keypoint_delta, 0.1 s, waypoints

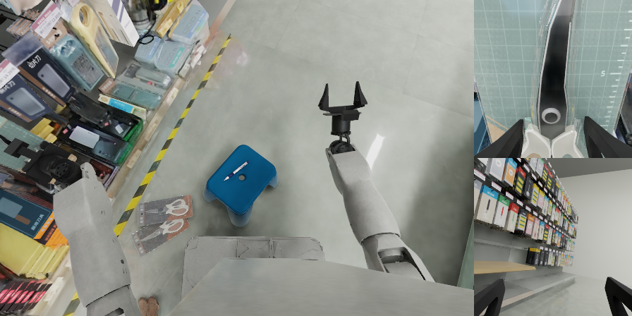R 338 630 474, -7 -54 84, 99 -15 -1, 89. L -617 665 251, -87 30 39, 41 1 91, 52. Base. Camera 1156, 0 94 34, 100 0 0

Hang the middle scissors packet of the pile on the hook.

R500500500500499500500500500 L495492503496503487508504517 B500500501
